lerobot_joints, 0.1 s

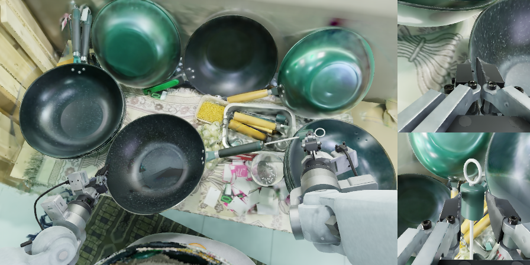R joints -84 -79 33 143 -115 32 -33, 454 -242 269, 79 -10 -60, -57 -46 -68, 25. L joints 127 -24 -37 -130 -77 -25 -28, 325 332 70, 84 1 -54, 23 -91 35, 6. Camera 131 -7 939, 39 7 -92, 19 -98 0
{"right_j1.pos": -84.4, "right_j2.pos": -78.5, "right_j3.pos": 32.9, "right_j4.pos": 143.2, "right_j5.pos": -114.6, "right_j6.pos": 32.5, "right_j7.pos": -33.4, "right_grip.pos": 27, "left_j1.pos": 127.5, "left_j2.pos": -24.0, "left_j3.pos": -36.5, "left_j4.pos": -130.5, "left_j5.pos": -76.6, "left_j6.pos": -25.2, "left_j7.pos": -27.9, "left_grip.pos": 7}

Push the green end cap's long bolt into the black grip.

{"right_j1.pos": -89.5, "right_j2.pos": -77.0, "right_j3.pos": 30.3, "right_j4.pos": 140.9, "right_j5.pos": -116.1, "right_j6.pos": 32.2, "right_j7.pos": -36.9, "right_grip.pos": 10, "left_j1.pos": 127.9, "left_j2.pos": -23.9, "left_j3.pos": -36.3, "left_j4.pos": -130.2, "left_j5.pos": -77.1, "left_j6.pos": -24.7, "left_j7.pos": -27.9, "left_grip.pos": 0}
